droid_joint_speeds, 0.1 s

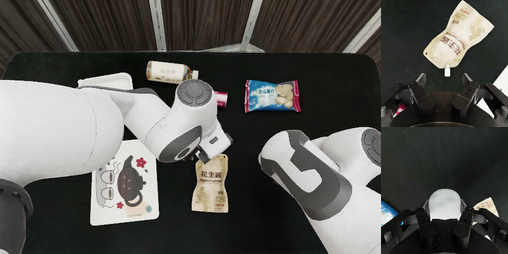R joints -25 -19 26 -169 43 152 38, 340 -257 114, 12 18 -98, -86 52 0, 59. L joints 16 18 -47 -140 16 152 52, 396 -35 77, -4 -9 -100, -63 77 -4, 78. Camera 157 -9 857, 37 2 -93, 5 -100 0

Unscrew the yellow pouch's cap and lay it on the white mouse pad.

[-0.23, 0.02, 0.27, 0.02, -0.42, 0.01, 0.53, 0.77, -0.11, 0.01, 0.12, 0.01, 0.17, -0.01, -0.15, 0.08]
